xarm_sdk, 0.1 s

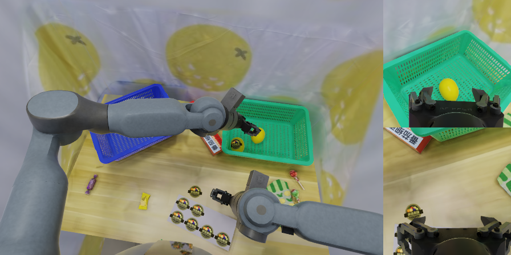R 261 -144 88, 20 11 -97, -27 -95 -16, 102. L 531 -219 163, 34 -59 -73, -71 -67 21, 76. Camera 131 -36 863, 46 5 -88, 11 -99 0
right.set_servo_cartesian([260.7, -144.5, 88.1, -170.6, -9.5, -17.5])
right.set_gripper_position(843)
left.set_servo_cartesian([531.4, -219.3, 162.6, 164.1, -40.7, -36.1])
left.set_gripper_position(622)

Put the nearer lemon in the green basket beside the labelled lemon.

right.set_servo_cartesian([260.8, -144.4, 88.1, -170.6, -9.6, -17.5])
right.set_gripper_position(848)
left.set_servo_cartesian([528.6, -220.5, 162.3, 163.9, -40.6, -36.2])
left.set_gripper_position(623)
